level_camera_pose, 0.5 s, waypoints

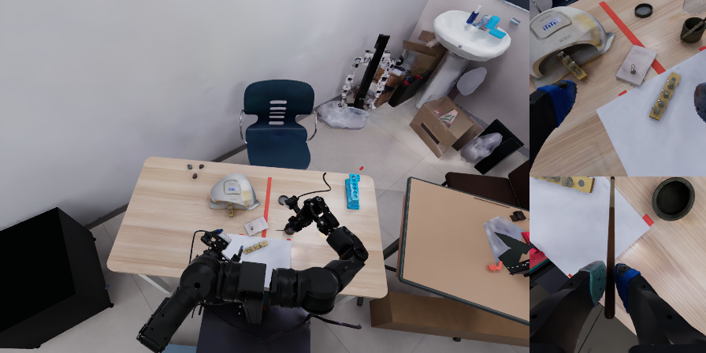R 142 1102 437, -32 95 -8, 77 31 57, 6. L -98 1059 378, 48 44 76, 80 13 -58, 94. Camera 1254, 2 85 53, 100 -3 0
R536775359468595492577531557006 L475765345548544576580513442094

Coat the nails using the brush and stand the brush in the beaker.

R550779367471595489579531553000
